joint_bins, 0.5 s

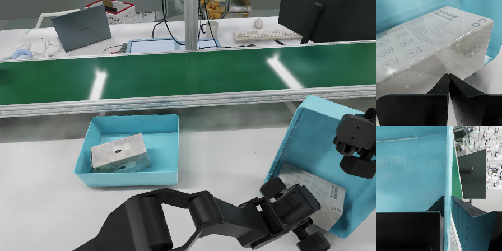R joints -46 55 25 4 13 -74, 324 -339 322, 89 -13 -44, 41 -23 88, 4. L joints -21 154 96 21 -7 0, 220 -261 86, 37 -72 -59, -91 -40 -7, 0. Camera -20 26 715, 66 1 -75, -2 -100 -3

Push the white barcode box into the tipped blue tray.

132 100 123 99 134 136 0 120 122 110 143 130 133 0
